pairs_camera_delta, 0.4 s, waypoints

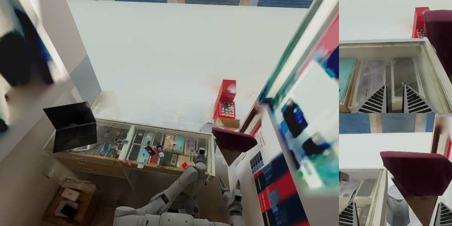R 411 462 1095, 17 -43 89, 98 15 -11, 119. L 253 324 1332, 16 -15 98, 98 17 -13, 24. Camera 1283, 2 -67 -74

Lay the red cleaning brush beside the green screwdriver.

R: position x=+0 y=+0 z=+0 | L: position x=-113 y=+2 z=-15 rotation rx=-4.6 ry=+8.8 rz=+15.3 grip=+2
